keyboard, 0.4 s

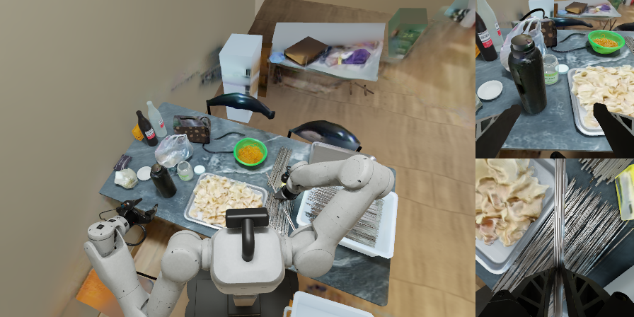R 198 1139 498, -21 98 1, 92 19 35, 11. L -390 1011 436, 29 58 76, 94 -3 -33, 82. Camera 1287, -1 84 55, 100 1 0

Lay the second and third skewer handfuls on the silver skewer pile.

R> a43 f54 w2 i5 e12 x11
